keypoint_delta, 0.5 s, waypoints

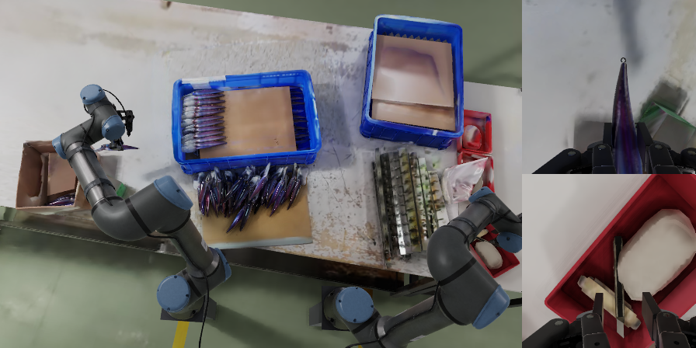R 907 1537 364, -1 100 0, -37 0 -93, 35. L -556 1427 705, 0 99 -12, 15 -12 -98, 24. Camera 1629, 0 93 38, 100 0 0

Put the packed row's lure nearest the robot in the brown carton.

R500500500498500496502500504 L308482389491501513495496466
